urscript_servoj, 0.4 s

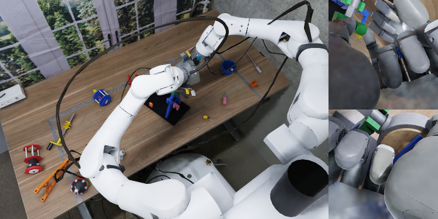R joints 32 -57 -94 -97 112 -58 -9, 513 -74 205, -28 89 -36, -11 34 93, 77, tips -69 -111 238, -70 -206 237, -24 -130 145, -1 -129 144, 15 -132 138. L joints 0 32 52 -120 40 -38 -59, 434 -81 273, 48 16 -86, 30 -95 -1, 12, tips -51 158 218, -52 178 219, -26 152 124, -7 162 127, 13 158 114. Camera -15 290 1093, 42 -27 -87, -54 -84 0
servoj([0.5562, -1.0024, -1.6377, -1.6872, 1.9506, -1.0161, -0.1642]) # right
rq_move(48) # right
set_thumb([-0.069, -0.111, 0.238]) # right
set_index([-0.070, -0.206, 0.237]) # right
set_middle([-0.024, -0.130, 0.145]) # right
set_ring([-0.001, -0.129, 0.144]) # right
set_little([0.015, -0.132, 0.138]) # right
servoj([0.0047, 0.5556, 0.9138, -2.1015, 0.7003, -0.6588, -1.0285]) # left
rq_move(223) # left
set_thumb([-0.051, 0.158, 0.218]) # left
set_index([-0.052, 0.178, 0.219]) # left
set_middle([-0.026, 0.152, 0.124]) # left
set_ring([-0.007, 0.162, 0.127]) # left
set_little([0.013, 0.158, 0.114]) # left

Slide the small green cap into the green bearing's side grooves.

servoj([0.5542, -1.0004, -1.6406, -1.6863, 1.9512, -1.0180, -0.1673]) # right
rq_move(160) # right
servoj([-0.0497, 0.5024, 0.9807, -2.0471, 0.7136, -0.6354, -1.0389]) # left
rq_move(255) # left
